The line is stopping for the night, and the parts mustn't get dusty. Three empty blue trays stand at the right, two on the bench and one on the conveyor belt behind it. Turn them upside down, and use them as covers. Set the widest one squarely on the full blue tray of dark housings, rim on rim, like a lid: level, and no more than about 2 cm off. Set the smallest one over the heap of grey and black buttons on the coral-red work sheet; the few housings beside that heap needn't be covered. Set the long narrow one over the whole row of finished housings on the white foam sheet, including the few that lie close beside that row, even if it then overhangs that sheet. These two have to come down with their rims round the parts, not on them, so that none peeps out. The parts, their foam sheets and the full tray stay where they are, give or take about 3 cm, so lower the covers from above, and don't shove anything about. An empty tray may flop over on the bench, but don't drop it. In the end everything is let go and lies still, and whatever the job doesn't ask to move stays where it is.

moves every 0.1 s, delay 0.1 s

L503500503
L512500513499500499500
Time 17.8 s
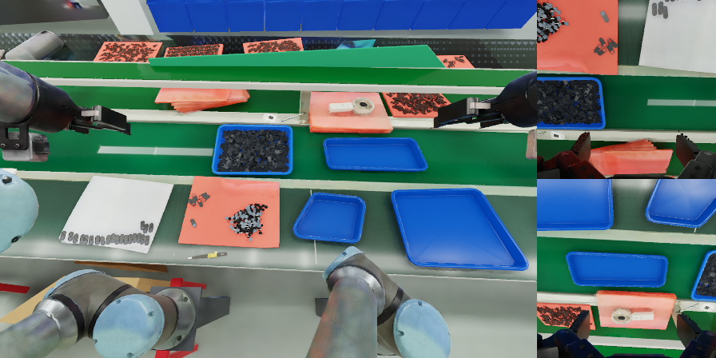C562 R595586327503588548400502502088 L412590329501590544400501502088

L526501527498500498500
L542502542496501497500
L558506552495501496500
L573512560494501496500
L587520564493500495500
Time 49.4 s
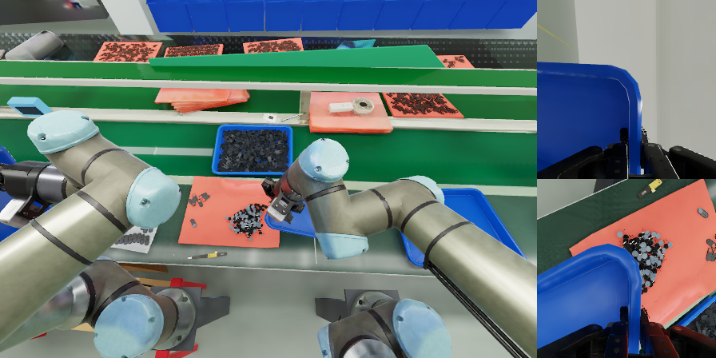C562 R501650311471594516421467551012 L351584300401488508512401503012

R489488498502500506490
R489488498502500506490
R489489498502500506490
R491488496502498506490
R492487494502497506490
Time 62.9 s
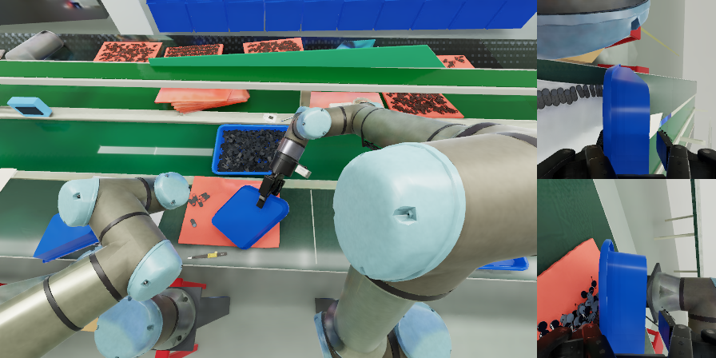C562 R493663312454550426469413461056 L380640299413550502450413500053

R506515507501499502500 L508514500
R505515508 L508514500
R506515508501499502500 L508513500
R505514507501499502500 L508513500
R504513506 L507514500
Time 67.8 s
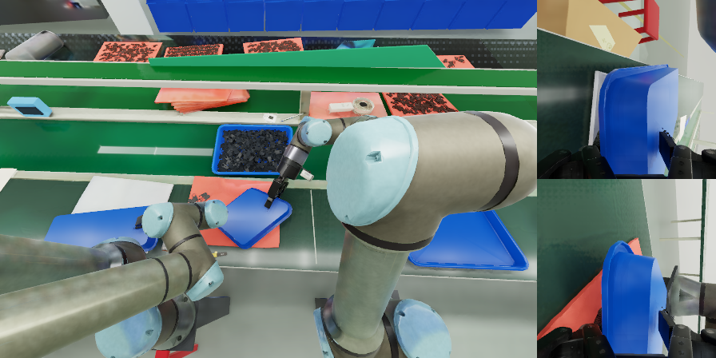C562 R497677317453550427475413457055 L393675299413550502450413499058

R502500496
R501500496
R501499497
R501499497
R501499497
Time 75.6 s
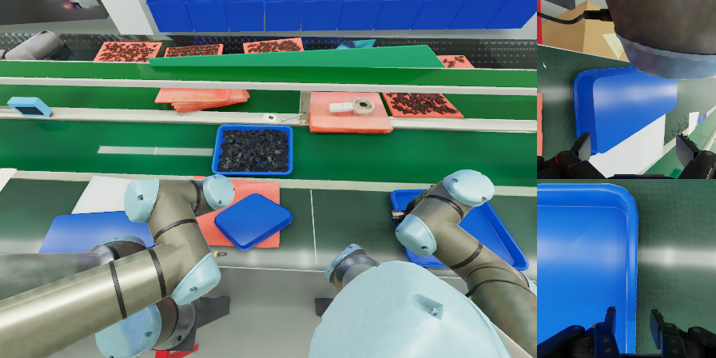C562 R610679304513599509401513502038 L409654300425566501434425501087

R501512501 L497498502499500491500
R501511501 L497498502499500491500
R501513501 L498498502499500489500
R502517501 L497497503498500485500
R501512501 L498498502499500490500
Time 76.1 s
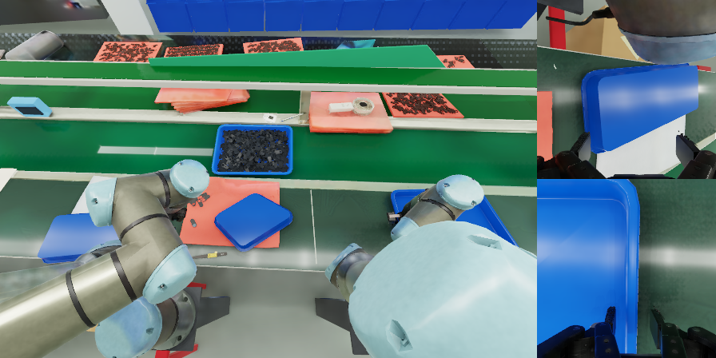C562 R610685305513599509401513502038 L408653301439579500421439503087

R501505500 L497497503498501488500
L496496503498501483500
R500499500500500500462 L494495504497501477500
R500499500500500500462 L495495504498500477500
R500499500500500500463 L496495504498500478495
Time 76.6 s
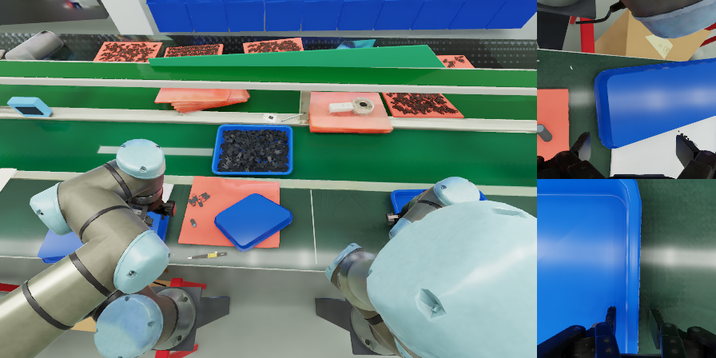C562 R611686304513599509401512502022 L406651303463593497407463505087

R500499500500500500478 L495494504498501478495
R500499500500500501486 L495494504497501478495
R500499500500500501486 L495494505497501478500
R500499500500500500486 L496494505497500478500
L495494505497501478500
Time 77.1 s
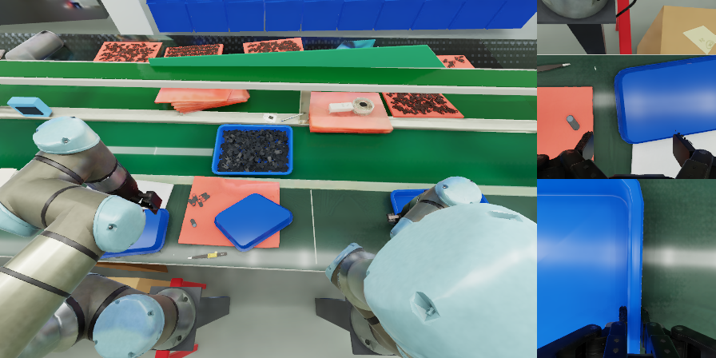C562 R611686304512599509401512502014 L404648305497600494400497507082

R501494500500500497490 L496495504497501480500
R502488500499500495490 L496496503498501482500
R503485500499499494490 L497497502498500485500
R504484501499499493490 L497496503498500485500
R504484501499500493490 L497496503498500485500
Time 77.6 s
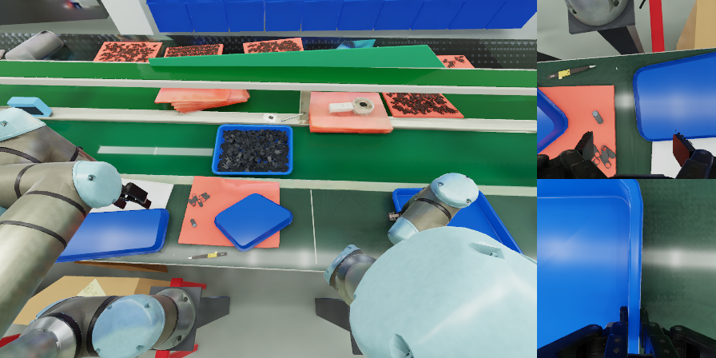C562 R611681304519598508402519501013 L402646306525596490404525507082

R504484501499500493490 L497496503498500485500
R504484500499500492490 L497497502498500488500
R505483500500500491490 L498497502498501489500
R506482501500500490490 L498498501499501490500
R506482502500500490490 L498498501499500490500
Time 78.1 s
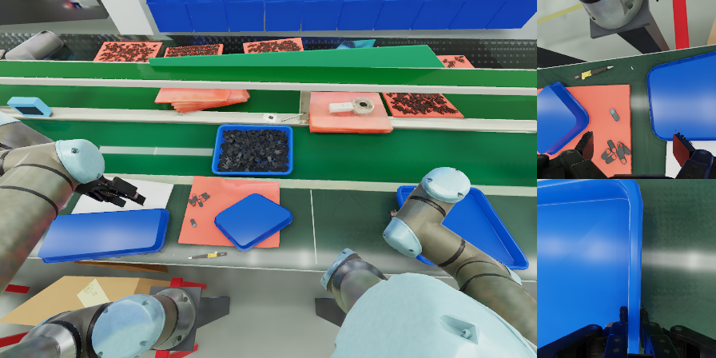C562 R613674304531595506405531501013 L401644308543589488411544507082

R505485501499499491490 L498498501499500492500
R504484501499500496490 L498497502499500491495
R505484501 L498497502499501490495
R504482501500500502490 L498497502498500489495
R504484501500500502490 L498497502498500489500
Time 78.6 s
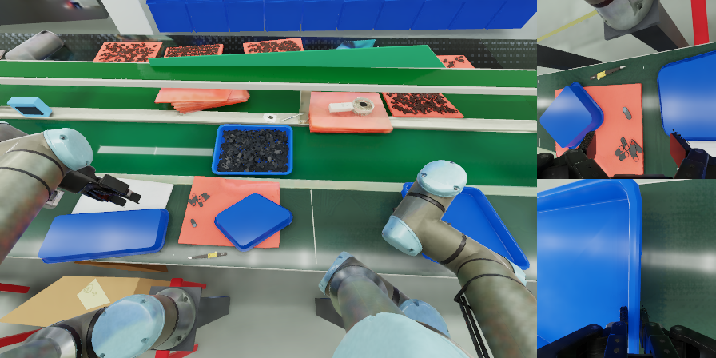C562 R615667305537593505407537500013 L400643308556582486418557507077

R504483501500500503490 L498497502498500489500
R504483501 L497497502499501488500
R504483501500499503490 L497497502498501488500
R504483501 L497497502498500489500
R505483501499500503490 L498497502498500489500
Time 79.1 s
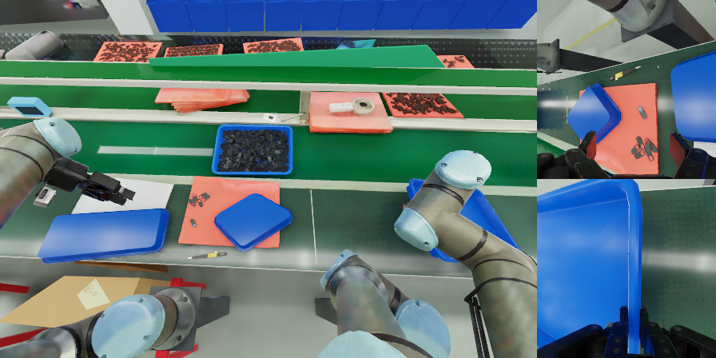C562 R617660305532595505405532499013 L399641309570570484430571506077

R504483501499500503490 L498497502499500489500
R505483501499500504490 L498497502499500488500
R504483501500500504490 L497497502498500489500
R505483500500500504490 L497497502498500489500
R504483500500500504490 L497497502498501489500
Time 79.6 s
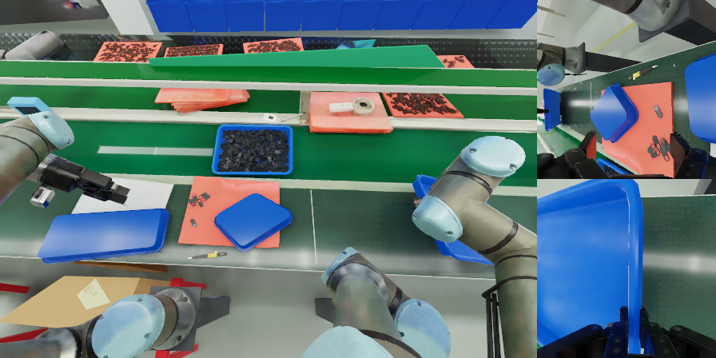C562 R618653305527596504404527499012 L398640310581556483443582504077

R505483500500500503490 L498497502499501488500
R504483501499500503490 L497496502499501488500
R503483501499500503490 L497496502499500488500
R502483502499500504490 L497496502498500489500
R501483502500500504490 L497497502498500489500
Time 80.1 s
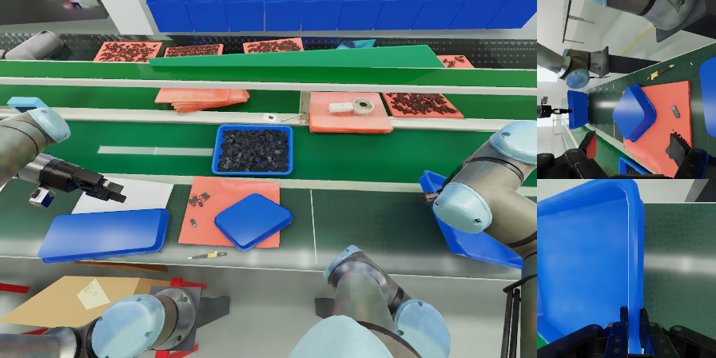C562 R620646305521598503402521499012 L396638311590540481459591503077

R501483502500500504490 L497497502498500489500
R501483501500500504490 L497497502498500488500
R501483501500500503490 L497497502498500488500
R501483502500500503490 L497497502499501488500
R501483502499500503490 L497497502499500489500
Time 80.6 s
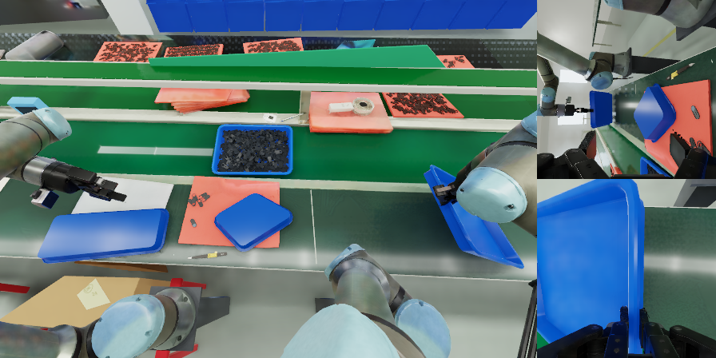C562 R620639306516599503401516499012 L395636312595523480477597501077

R497485502499500503490 L497496503499500489495
R492487502500500503490 L497496502498500489495
R488488503 L497496502498501489495
R489487504500501502490 L497497502498501489500
R488488504499500502490 L497497502498500489500
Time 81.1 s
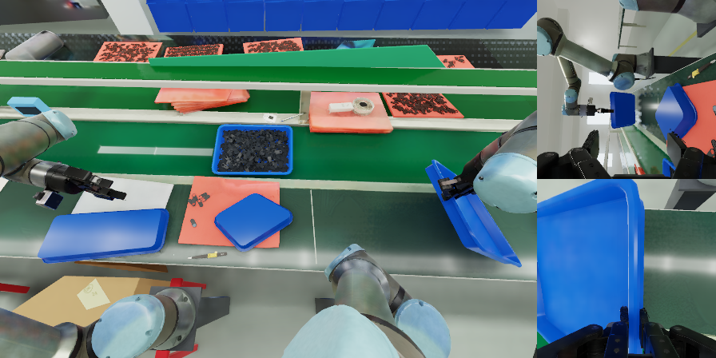C562 R617633307511599502401511499012 L394634313598506479493600499072

R489488504499500503490 L497497502499500488500
R488488503 L497497502499500488500
R489488503500501502490 L497497502499501489500
R492492502 L498498501498501493500
R492494502 L498498501499501494500
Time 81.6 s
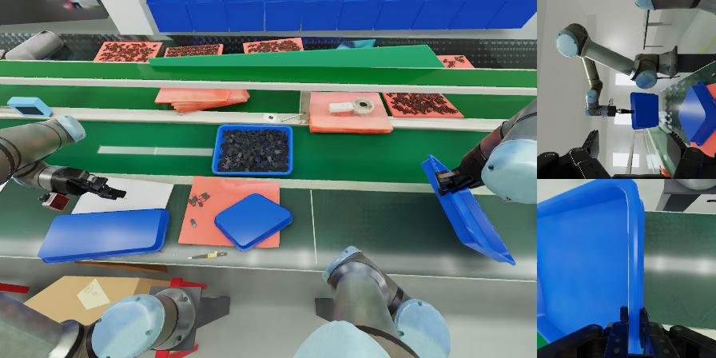C562 R612628309508600501400508500012 L392632314597489479510599497072

R492495502 L498498501499500493500
R490494502500500501490 L498498502499500492500
R491494502 L499498501498501492500
R491495502 L499498501499501493500
R492495502 L499498501499501494500
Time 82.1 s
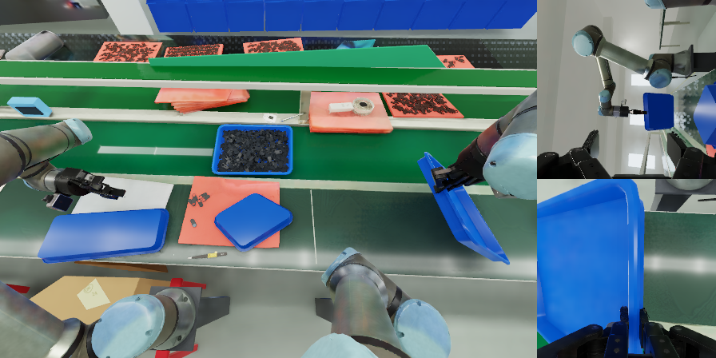C562 R608627310506600501400506500012 L391631315595479479521598495072

R494496502 L499499501499500495500
R495496501500500501490 L499499501499500496500
R495497501 L499499501499500496500
R495497501 L499499501499501496500
R495497501 L499499501499501496500
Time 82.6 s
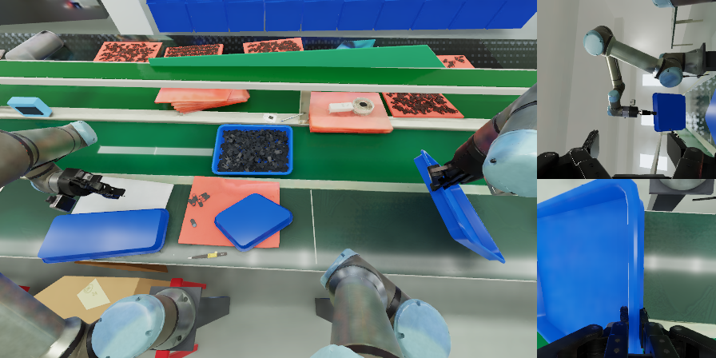C562 R605626310505600501400505500012 L391630315594472479527596495072

R496496501 L499499500500501496500
R496497501 L499499500500500497500
R497497501 L500500500499500497500
R497498501 L500500501
R497497500 L500500501499501497500
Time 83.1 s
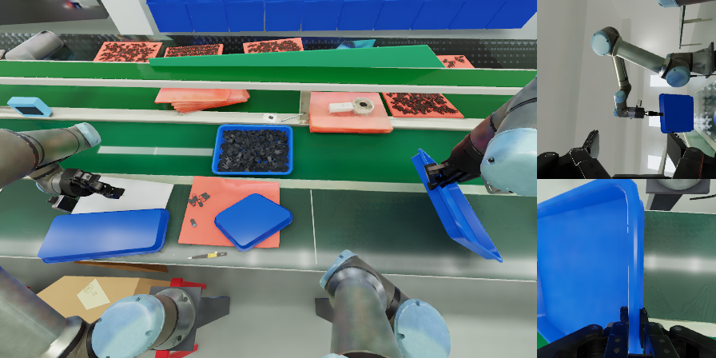C562 R603625311505600501400505500012 L390630316592468479531595494072

R497498500500500501490
R497497500 L500500500500501497500
R498498501 L500500500
R498498501 L499499500499500498500
R498498501 L500499500499500498500
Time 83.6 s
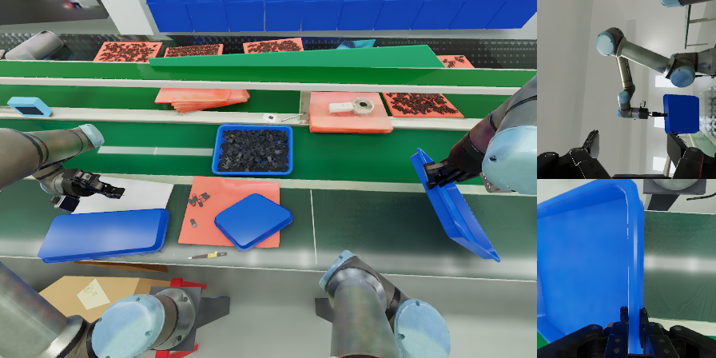C562 R602624311504600501400504500012 L390630316591465479534594494072

R497497501 L499499500
R497497500 L500500500500500497500
R497498500 L499500501
R498498500 L500500501499501497500
R499498501
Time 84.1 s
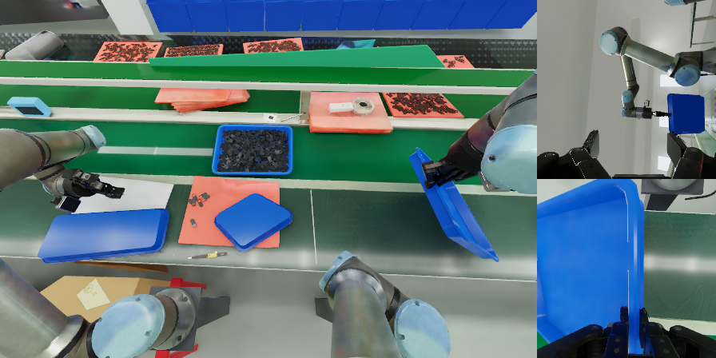C562 R601624311504600501400504500012 L389629316590462479537593494072

hold
hold
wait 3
R497498502
R490495509501501501490
R479489520502501502490
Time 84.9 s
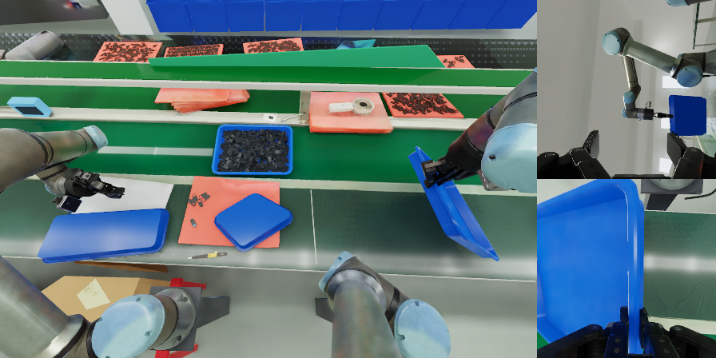C562 R600623312504600501400504500012 L390629316590461479538592493072

R466484531503502503490
R452479538504502504490
R438476542504502506490
R425473542504502507490
R412472540503502508490
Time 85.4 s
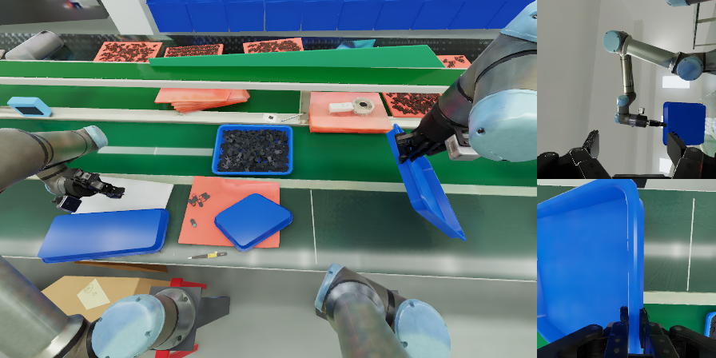C562 R577613329497600507400497503012 L390629316590461479538592493072

R401472533502503509490
R393472525500503510490
R388473515498503510490
R387474504497502509490
R390477494496502508490
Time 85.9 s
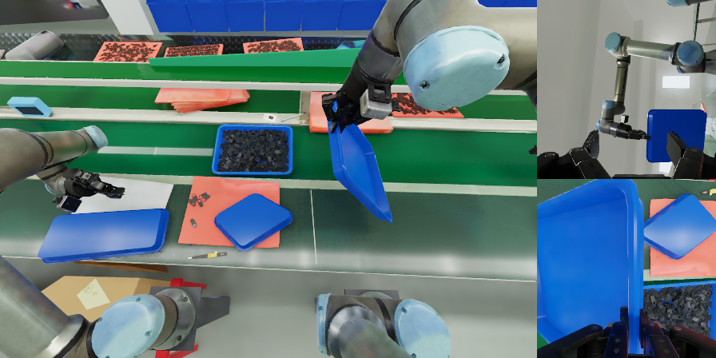C562 R529600339483598507402483508012 L390629316590461479538592493072

R397479486496502507490
R409483480495501507490
R424486478496501506490
R443490480496501504490
R465494487497501502490
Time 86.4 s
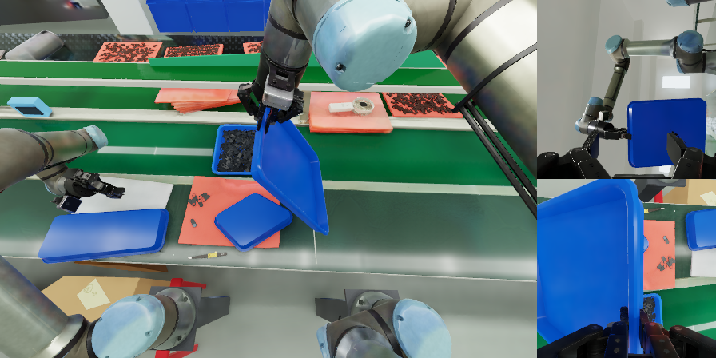C562 R490593331474597502404474511012 L390629316590461479538592493072

R485497495
R497500499
hold
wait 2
R498501501501500501490
R494500504501502503490
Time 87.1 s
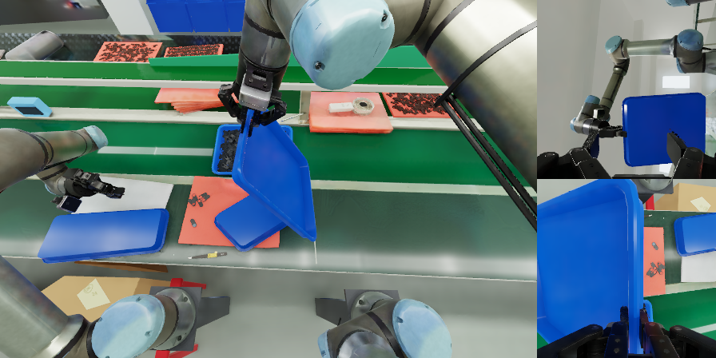C562 R486592330473596500404473512012 L390629316590461479538592493072

R489499510503505507490
R483498515503507511490
R479497519504509514490
R475493521505510517490
R473489522505511520490
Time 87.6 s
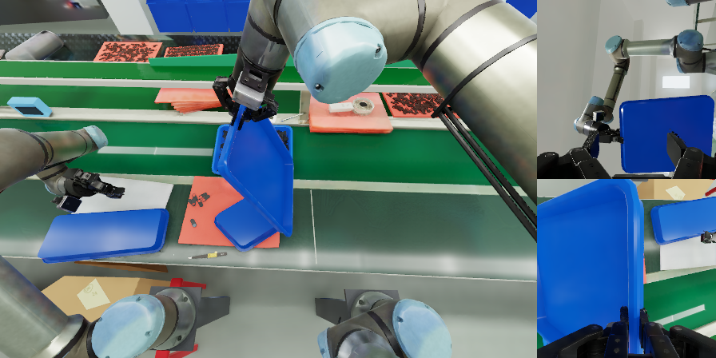C562 R479591337457590509412456520012 L390629316590461479538592493072

R473485522506511523490
R474481519505510524490
R476478515505508525490
R479474509505506526490
R482472503505504526490
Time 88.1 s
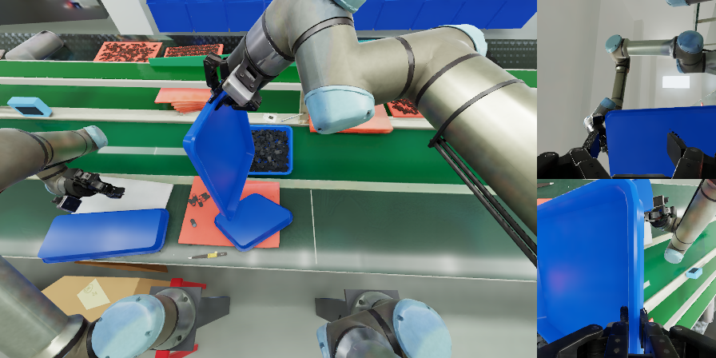C562 R467582345430567524438426526012 L390629316590461479538592493072

R486471496504503525490
R490472489504500523490
R494474483503499522490
R497476477503497519490
R499479474503496517490
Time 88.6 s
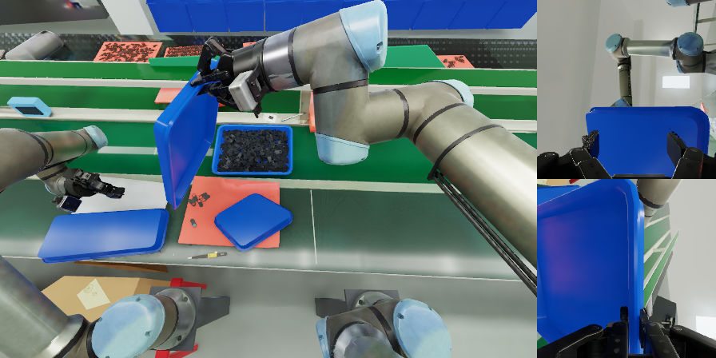C562 R462570340411536528470407522012 L390629316590461479538592493072

R500483473503495514490
R501488474503495512490
R502491476502495509490
R502494481502496507490
R502496488501498504490
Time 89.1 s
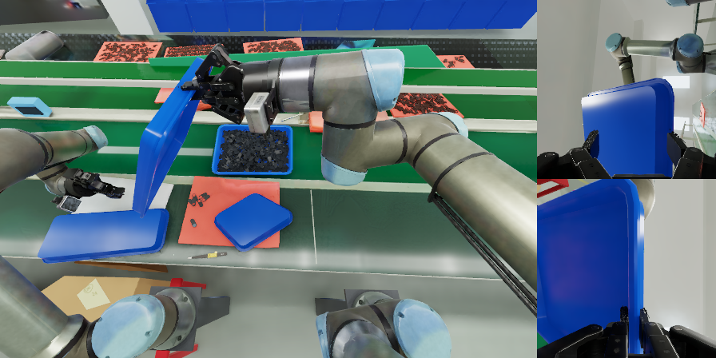C562 R463564329404518522485402516012 L390629316590461479538592493072

R501499495
hold
hold
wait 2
R498500498501501507490
R496500495502502513490
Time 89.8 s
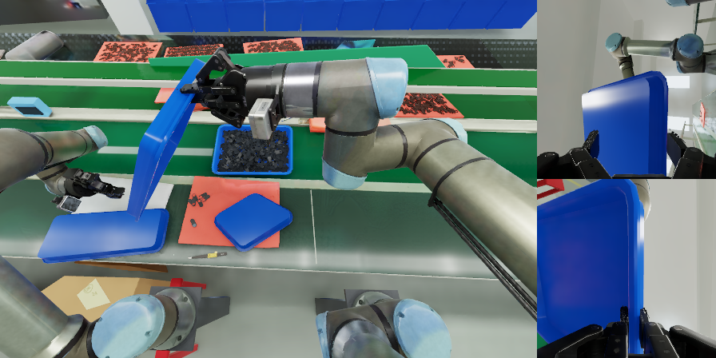C562 R463564328404515522488402514012 L390629316590461479538592493072

R495501494502502514490
R496501495502501513490
R497502496502502512490
R497503496502502513490
R497501497502502510490
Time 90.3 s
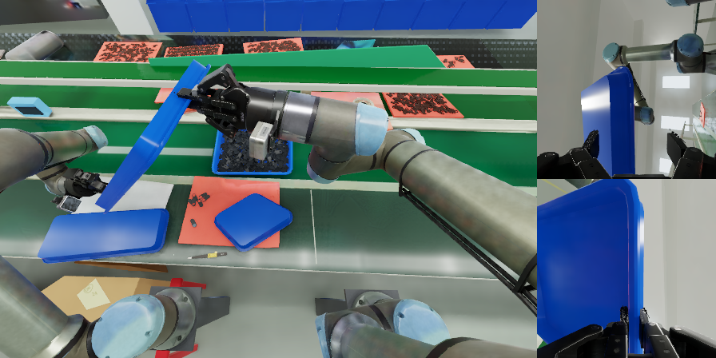C562 R461564325404493525510401510012 L390629316590461479538592493072

R497501498501501509490
R498500498502501509490
R498501497502501509490
R498501498502501509490
R498500498501501508490
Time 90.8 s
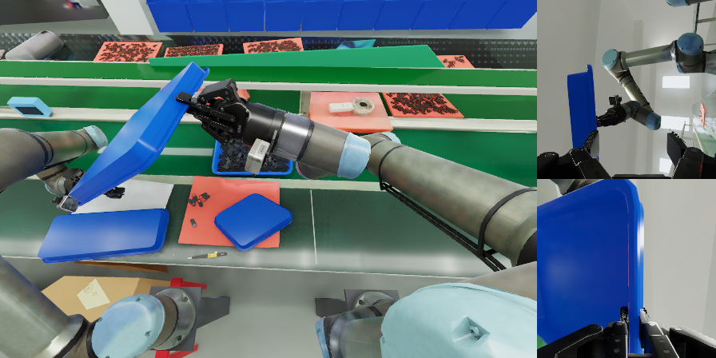C562 R461565324406478527524403507012 L390629316590461479538592493072

R499500498501501508490
R499500498501501508490
R499501498502501508490
R499501499502501508490
R499501498502501508490
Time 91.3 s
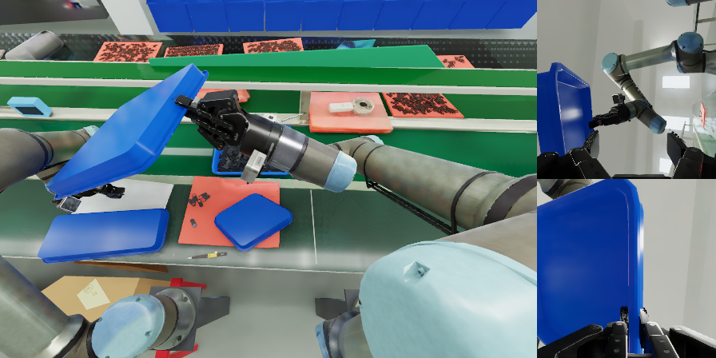C562 R460565323410466527536407504012 L390629316590461479538592493072

R499500499501501507490
R499500498501501508490
R500500499502501509490
R500500498502501510490
R501500499502501510490
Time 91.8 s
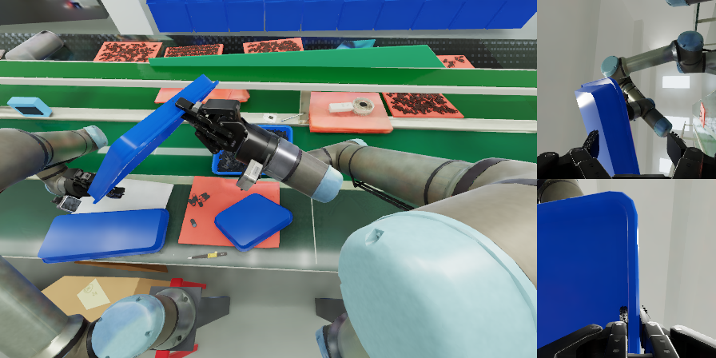C562 R460566322416454528549413501014 L390629316590461479538592493072

R501500498501500507490
R500500500501500504490
hold
hold
hold
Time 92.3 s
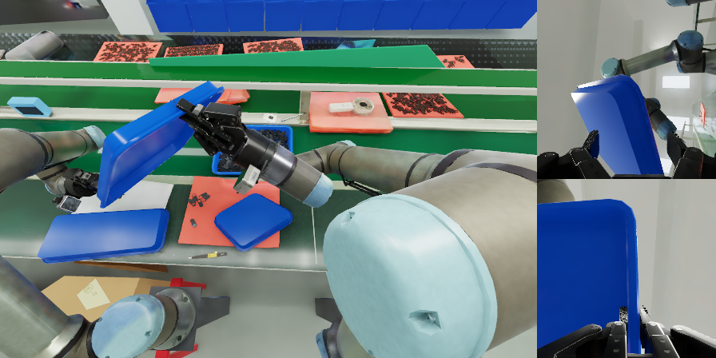C562 R460566322419448527554416500014 L390629316590461479538592493072

hold
L505500502498504499500
L510500505495508498500
L514500507493511497500
L509500505495507498500
L509500505495507498500
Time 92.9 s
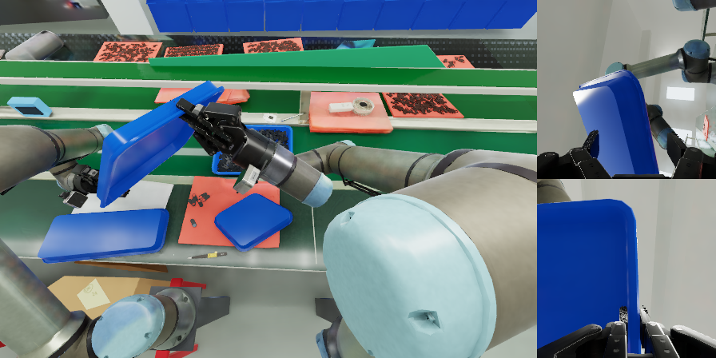C562 R460565322419448527554416500014 L394630318586457472539590483072

L509499506495508498500
L513500508493512498500
L509500505495508498500
L510499504495507498500
L511498504495507498500
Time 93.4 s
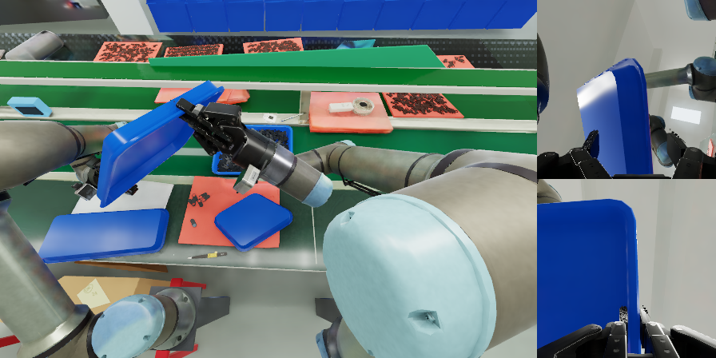C562 R460565322419448527554416500014 L398630320581453466539588471072

L515497505494510498500
L512498504495508498500
L511495500497505499500
L511494497
L513491495
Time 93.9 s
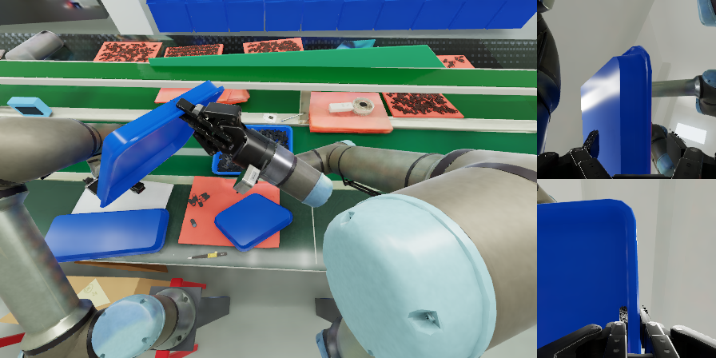C562 R460565322419448527554416500014 L403628321576448461537584462072

L514491495499501500500
L510492495
L506496497499501499460
L501498499500500500460
L500499500500500500460
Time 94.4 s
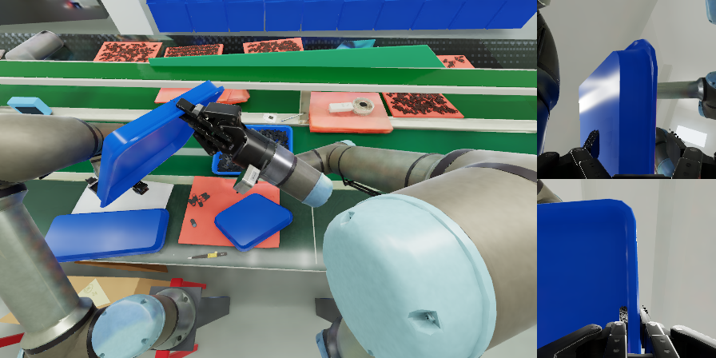C562 R460565322419448527554416500014 L407626320576448461537584460055

L500499500500500500460
L500499500501500500460
L500499500501500500460
L500499500500500500460
hold
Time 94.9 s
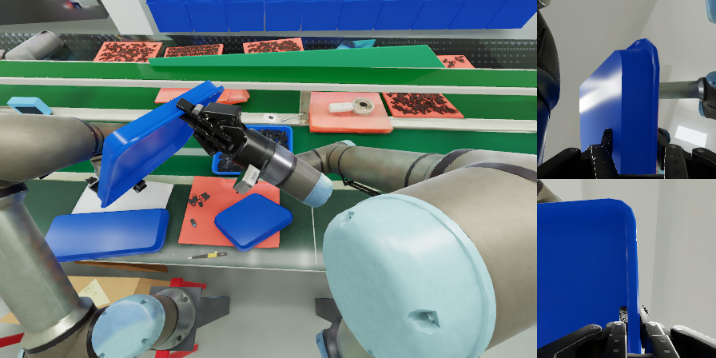C562 R460565322419448527554416500014 L407626320576448460537584460045

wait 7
R500501500496498493490
R499502500493496486490
R499504499490494481490
R499504498490494481490
R499504499489494481490
R499504499490494481490
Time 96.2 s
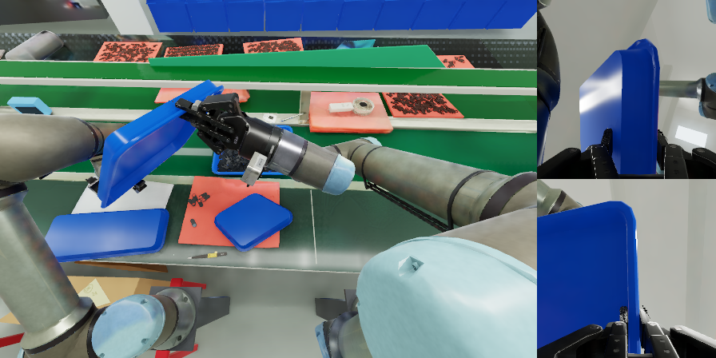C562 R460566322407474526531406515013 L407626320576448460537584460045

R499503499493496488514
R500502498497498495507
R500502499499500500508
hold
hold
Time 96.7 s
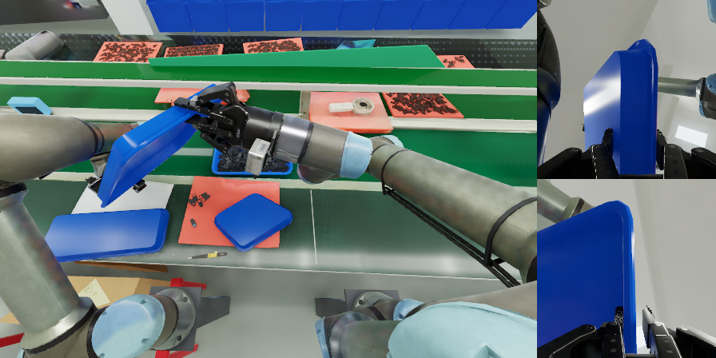C562 R460567322404485524520405522020 L407625320576448461537584460044

hold
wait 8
R501502498498499494500 L500501499501500501490
R502504497496498489500 L500501499502500502490
R505508494495501486507 L501501499503500504490
R508509493496504488507 L501500499505500505490
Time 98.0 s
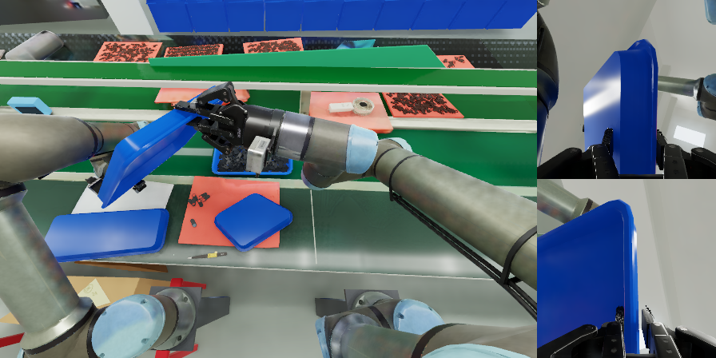C562 R460569321403497523510404527021 L408626320576450460536585461044

R507508494497505491506 L501500499504500504490
R507509494498504492500 L501499500504501504490
R507511495499505492500 L501500500504501504490
R508513492499506491500 L501500499505500505490
R506510494499505493500 L501500499504500504490
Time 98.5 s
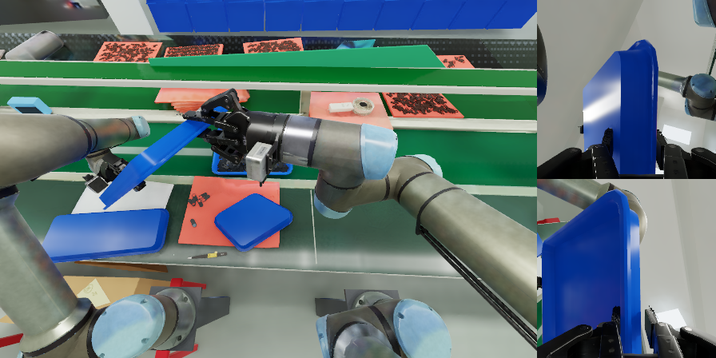C562 R464574318406511532498404529027 L408626319579458456530590467044

R506511495499504494508 L501501500503500504490
R506512496500504494508 L502502501503500504490
R507515495500505493508 L502503502504500505490
R507515495500505493500 L502502502504500505490
R508515495499505493500 L502503502504500505490
